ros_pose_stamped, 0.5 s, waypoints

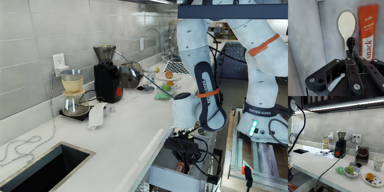R 246 196 -141, -14 1 -99, 99 -7 -14, 9. Camera 113 935 491, 40 -84 -36, -90 -43 0
pose: {position: {x: 0.2456, y: 0.1964, z: -0.1408}, orientation: {x: -0.730, y: -0.680, z: 0.048, w: 0.054}}
gripper: {position: 0.0093}

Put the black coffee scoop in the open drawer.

pose: {position: {x: 0.2437, y: 0.1939, z: -0.1380}, orientation: {x: -0.724, y: -0.686, z: 0.048, w: 0.051}}
gripper: {position: 0.0004}
